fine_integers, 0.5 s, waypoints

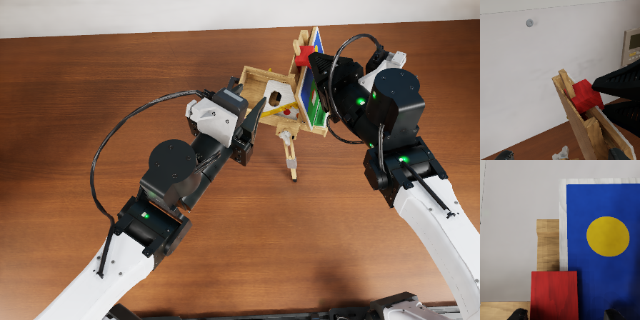R 425 -120 316, 88 41 -24, -12 -31 -94, 34. L 341 2 357, 81 -59 0, -59 -81 2, 41. Camera 27 32 896, 37 -2 -93, -5 -100 0
42528,-11969,31550,-17332,8402,-9450,3402,34083,238,35749,18569,-5846,18563,4112

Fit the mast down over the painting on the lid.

36629,-14851,34013,-17198,8407,-9617,3444,34082,240,35764,18555,-5845,18576,4168
